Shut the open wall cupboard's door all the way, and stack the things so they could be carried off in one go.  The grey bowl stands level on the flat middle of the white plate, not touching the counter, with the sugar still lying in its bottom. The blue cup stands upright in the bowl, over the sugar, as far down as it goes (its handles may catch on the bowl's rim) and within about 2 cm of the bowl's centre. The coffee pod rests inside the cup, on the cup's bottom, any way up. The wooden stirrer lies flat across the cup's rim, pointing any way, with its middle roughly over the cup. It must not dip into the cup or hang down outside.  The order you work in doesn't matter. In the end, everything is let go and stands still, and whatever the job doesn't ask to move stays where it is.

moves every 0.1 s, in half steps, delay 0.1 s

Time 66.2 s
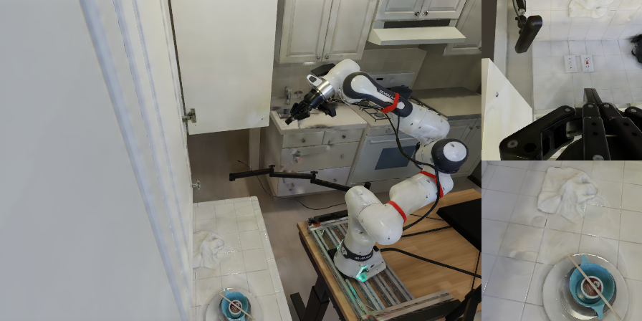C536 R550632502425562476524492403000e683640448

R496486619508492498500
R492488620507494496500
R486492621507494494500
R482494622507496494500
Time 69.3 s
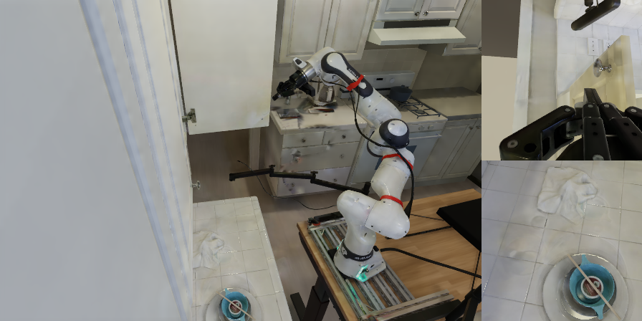C536 R540627549421554471535500406000e652642479

R504504514504504491500
R504504514504504491500
R504504514504504491500
R504504514504504491500
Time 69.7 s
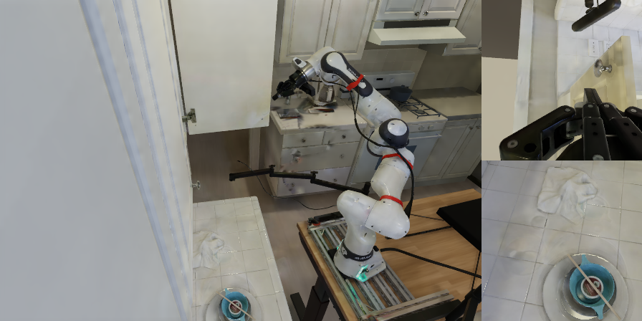C536 R540627550422555471535499406000e652642479

R503504512504504491500
R503504512504504491500
R503504512504504491500
R503504512504504491500
R503504512504504491500
R501504510504504493500
R500502506503502495500
hold
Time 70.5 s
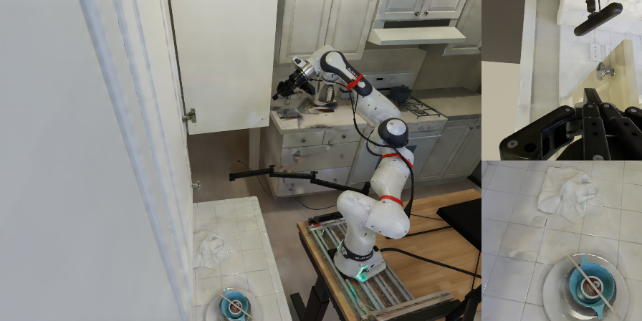C536 R540628551423558473534500406000e651641479

hold
R503502503
R503502503
hold
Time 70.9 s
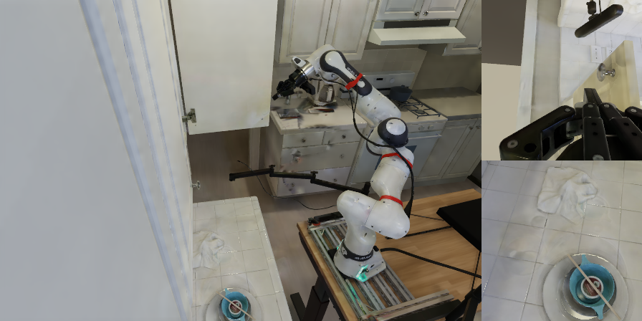C536 R541628551423558473533500406000e650641479

hold
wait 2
R474500494
R451500488
R426500484
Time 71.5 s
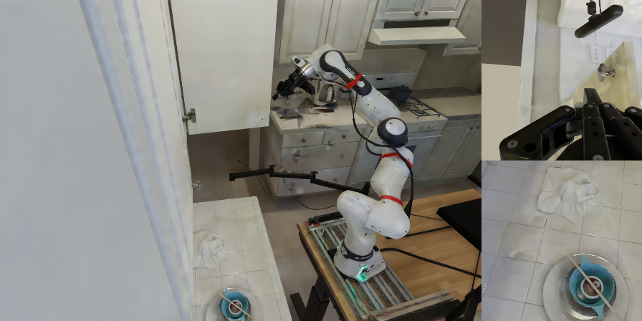C536 R539628550424558472535500406000e649641479

R407500485
R399498485498506501500
R399496487498508501500
R421496483500508500500
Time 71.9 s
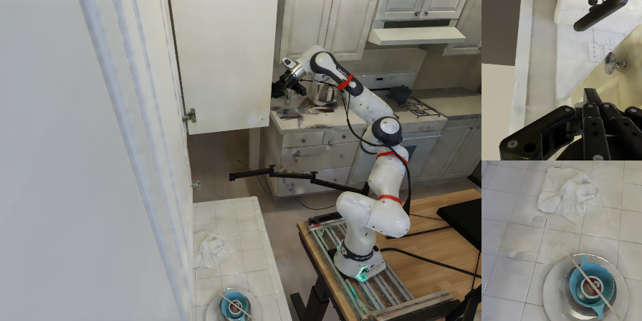C536 R525629546425559471536500407000e643640481

R441496480501508502500
R469496475501508502500
R488498468499508502500
R500500461499506502500
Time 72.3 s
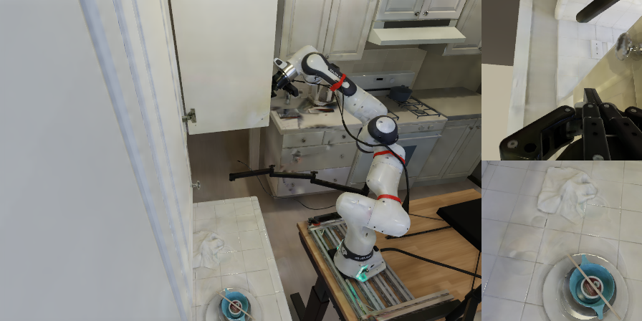C536 R518628543425559472536500407000e641639480

R509500454499506502500
R515500440499506502500
R519500429497506503500
R522500411497506503500
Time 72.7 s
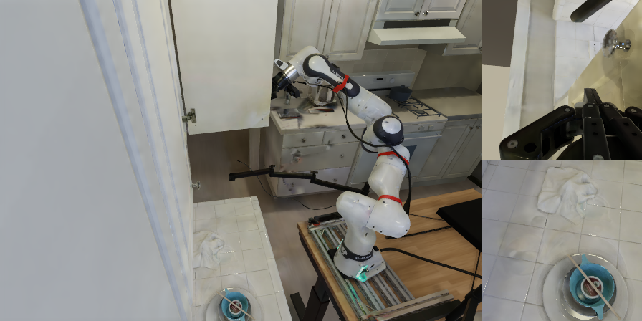C536 R520628537425560473535501406000e647638478

R523500397495504505500
R521500389495504505500
R519500383494504508500
R516500378494504508500
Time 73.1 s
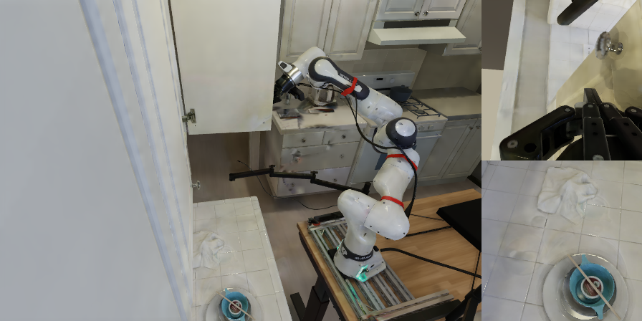C536 R523628525426562475534502406000e656636472

R513500377492502510500
R506498374492504510500
R503498375490504511500
R498496374490504511500
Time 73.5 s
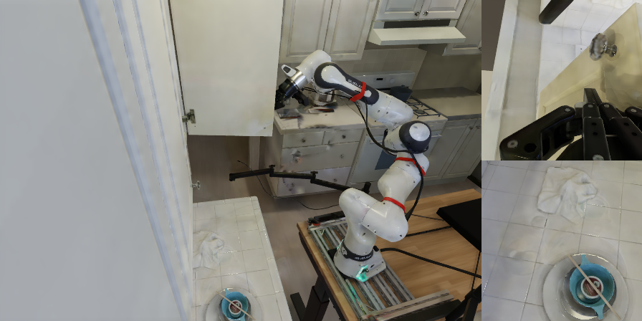C536 R524628511426563476532502405000e664635466

R496496375490504511500
R492496376492506510500
R490496376492506510500
R487498377492506510500
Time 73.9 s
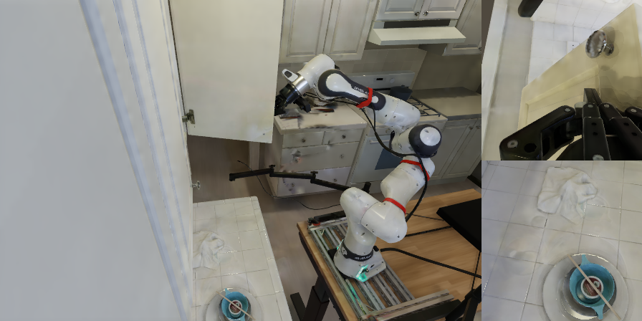C536 R522628496425562477531502405000e669635461

R485498380492506510500
R480498383492506508500
R478498384492506508500
R475498387492506508500
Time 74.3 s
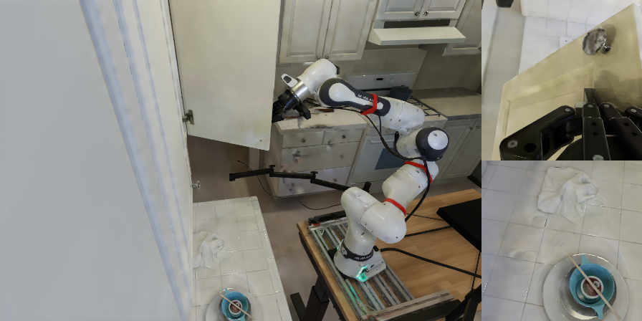C536 R518628481425562478530502405000e671634457

R469500390492506508500
R464502394492508508500
R461502397493508506500
R456504402493508504500
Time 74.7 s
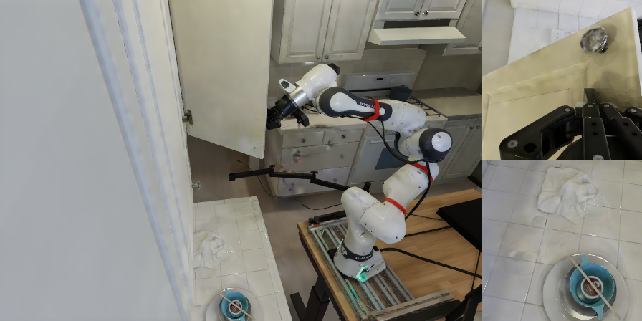C536 R513627467423560478529502404000e670632455

R452504405495508503500
R446504411495508503500
R442504412493508504500
R436504413493508504500
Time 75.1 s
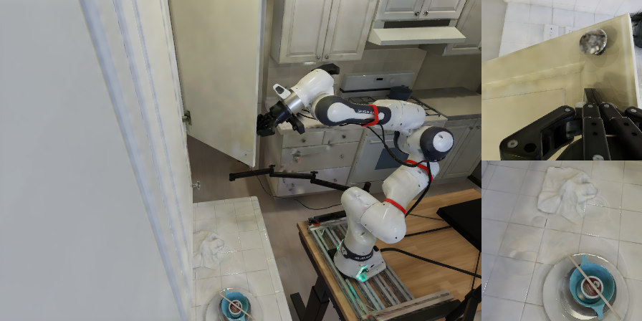C536 R505628455423561480527502404000e666627452

R432502414493508504500
R429502417493508504500
R427500420493506504500
R423500425493506504500
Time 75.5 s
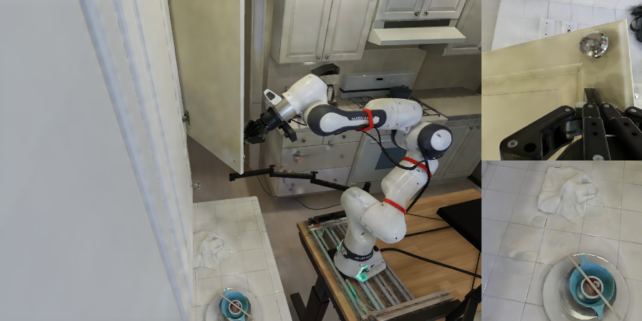C536 R495628444423561482525503403000e659621449

R420496432491506504500
R415492437491508504500
R414492440493508504500
R411492445493508504500
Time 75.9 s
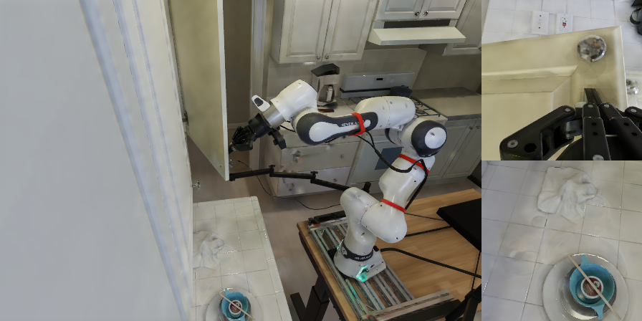C536 R484629435422560483523502403000e649615445

R408492448493508504500
R405492453493506504500
R409492460493506504500
R426492472493506504500
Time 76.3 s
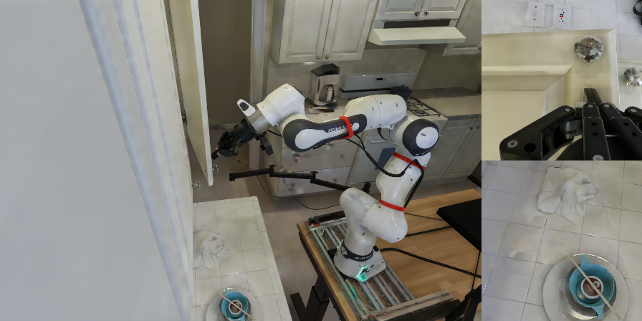C536 R471629427422561484522503403000e638610440

R437492481491506504500
R447490487491506504500
R456490491491504504500
R463490491491504506500
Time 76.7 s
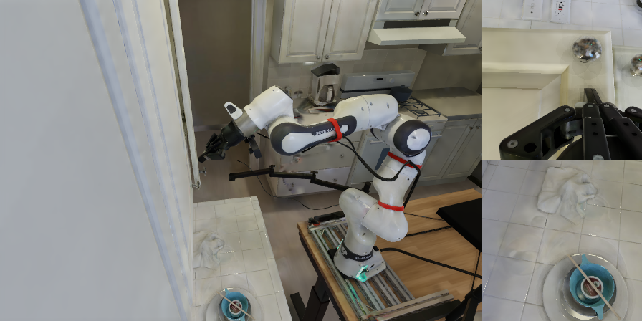C536 R463629424422561485521503402000e629608437

R467492492491504506500
R474494494493502506500
R478494495493502504500
R479494497493502504500
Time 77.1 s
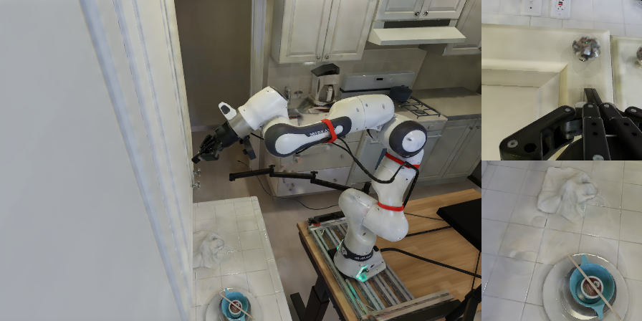C536 R459629423422561485520503402000e625607435

R479494497493502504500
R481496497493500504500
R485496498493500506500
R489496499493500506500
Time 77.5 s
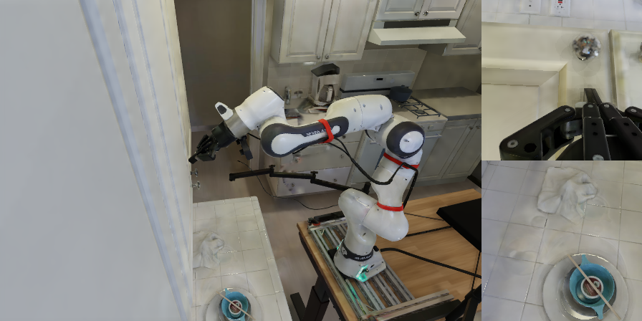C536 R457628423422561485520502402000e624607434

R489496499495502505500
R489496499495502505500
R489496499495502505500
R489496499495502505500
R489496499495502505500
R489496499495502505500
R489496499495502505500
R489496499495502505500
R489496499495502505500
R489496499495502505500
R489496499495502505500
R500496500495502505500
R511494501495502505500
R533492506495502505500
R556490508495502505500
R580488512495502505500
R597492514495502503500
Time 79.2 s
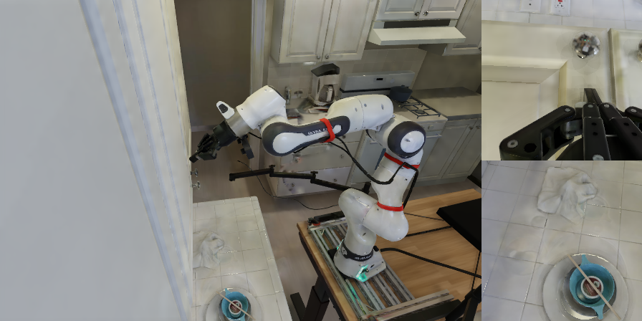C536 R460627423421560486520503402000e627608435

R587498510492500502500
R586504506492500502500
R580508504494500500500
R573510504
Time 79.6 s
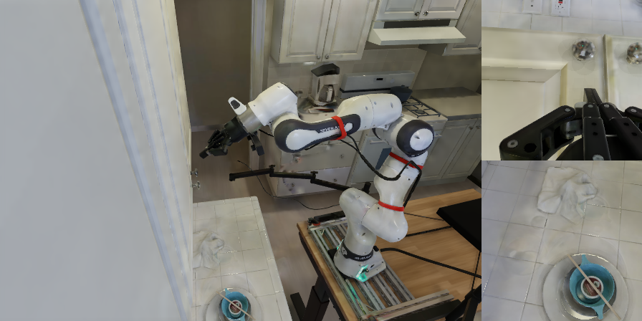C536 R468625425420558484521502402000e634609438

R566510501
R556510502
R550510501496504499540
R546510502496504499540
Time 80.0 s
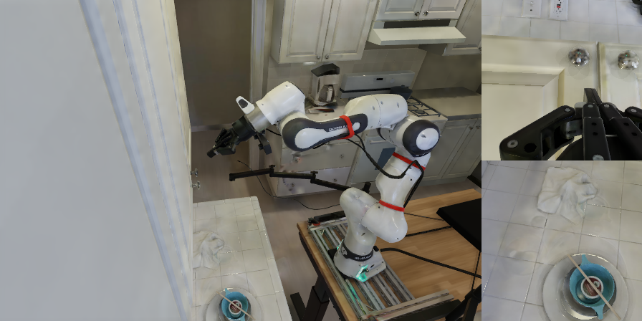C536 R473624426420558484521502402002e640610440

R546510502496504499540
R546510502496504499540
R548508502496502499540
R542508501496502499540
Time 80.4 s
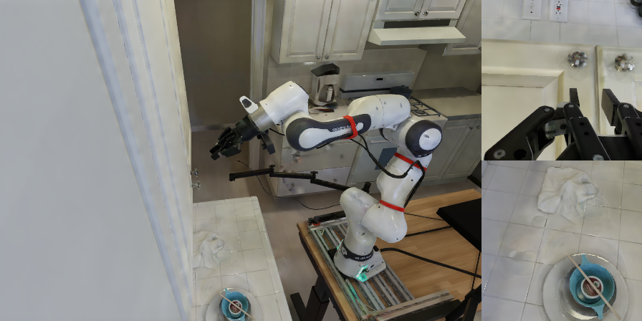C536 R476624426421558484521501402040e642611440

R537508501498502499540
R531510500498504499539
R527512499498504499529
R525512500498504499520
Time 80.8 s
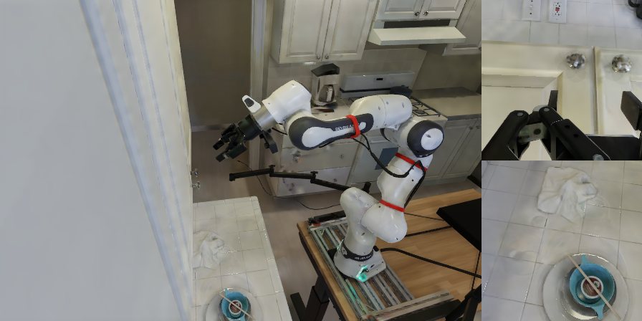C536 R478624426421559483521501402077e644611441

R525512500498504501510
R525510502
R525510502
R525508502
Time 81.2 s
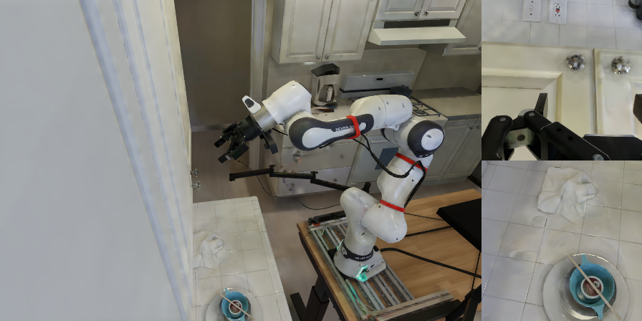C536 R478624426421559484521502402088e644612441

R525508500
R523508500
R521506501
R516506500
R515506500
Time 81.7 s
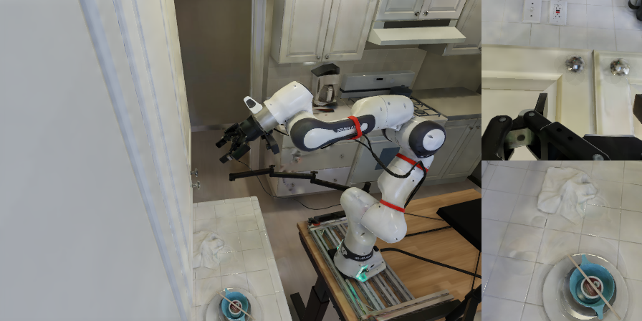C536 R479625426421559484521501402088e645612441

R515506500
R513504501
R513504501
R513504501
R513504501
R513504501
R513504501
R510504499
R508502500
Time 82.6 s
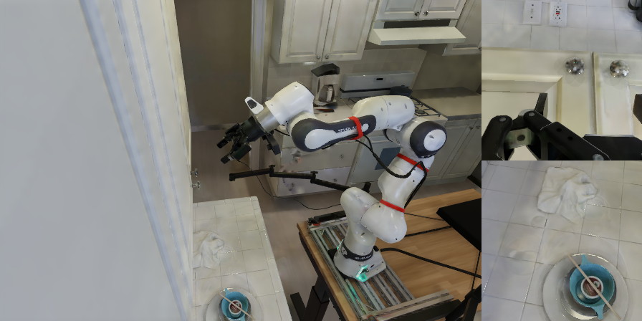C536 R480625426421559484520501402088e646612441

hold
hold
hold
R496498499
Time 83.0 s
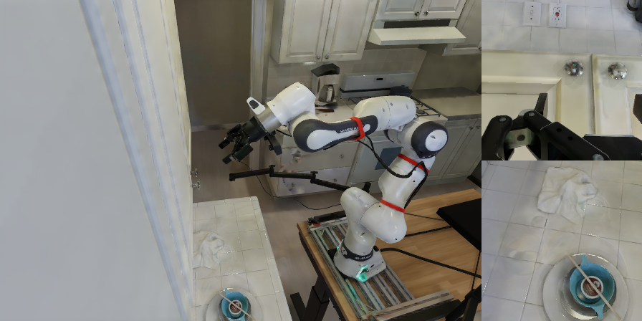C536 R481625426421559484520500402088e647613441

R496498499
R496498499
R496498501
R496498501
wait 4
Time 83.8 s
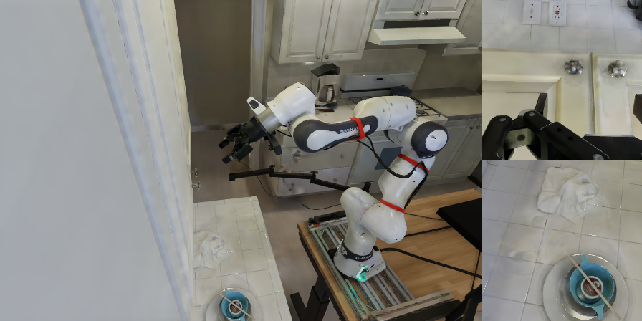C536 R481625426420558484520500402088e647613441

hold
hold
hold
hold
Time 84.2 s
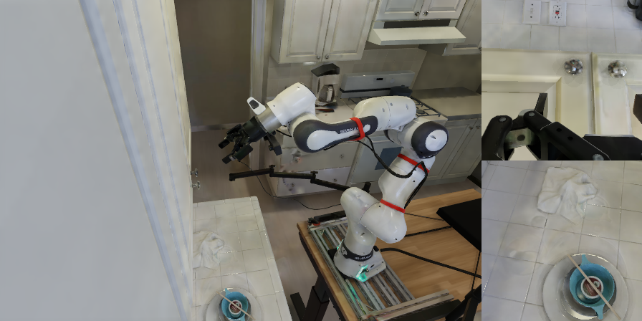C536 R481625426420558484520500402088e647613441

hold
hold
hold
hold
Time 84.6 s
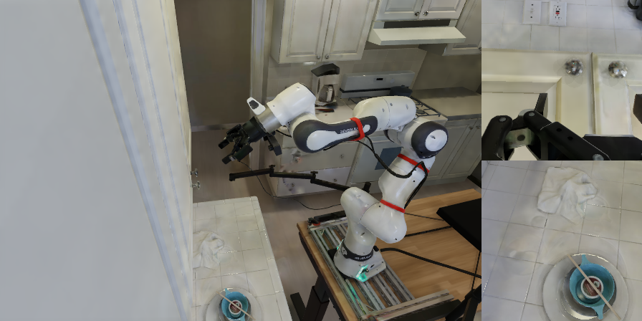C536 R481625426420558484520500402088e647612441

hold
hold
hold
hold
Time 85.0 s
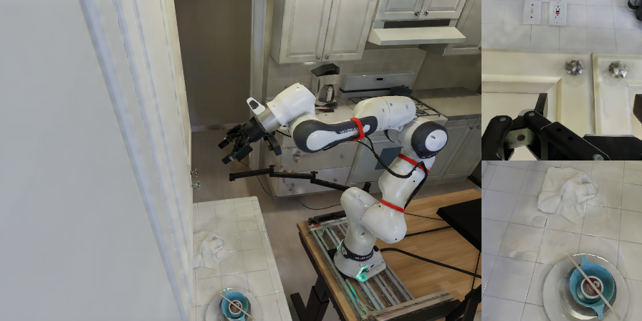C536 R481625426420558484520500402088e647612441

done
